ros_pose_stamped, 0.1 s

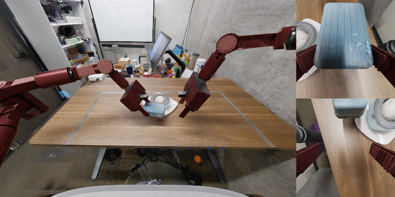R 417 -166 158, 5 25 -97, 97 -23 -1, 91. L 462 2 108, -13 -63 -77, -98 20 0, 77. Base. Camera 58 1 513, 77 0 -63, 0 -100 -1
right_pose: {position: {x: 0.4168, y: -0.1664, z: 0.1584}, orientation: {x: -0.778, y: -0.616, z: -0.096, w: 0.083}}
right_gripper: {position: 0.0912}
left_pose: {position: {x: 0.4615, y: 0.0022, z: 0.1083}, orientation: {x: 0.594, y: -0.729, z: 0.215, w: 0.264}}
left_gripper: {position: 0.0773}
base: {forward: 0.0000, left: 0.0000, turn_left: 0.000}

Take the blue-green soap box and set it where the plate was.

right_pose: {position: {x: 0.4082, y: -0.2036, z: 0.1901}, orientation: {x: -0.777, y: -0.617, z: -0.096, w: 0.083}}
right_gripper: {position: 0.0916}
left_pose: {position: {x: 0.4725, y: 0.0525, z: 0.1072}, orientation: {x: 0.609, y: -0.717, z: 0.220, w: 0.259}}
left_gripper: {position: 0.0644}
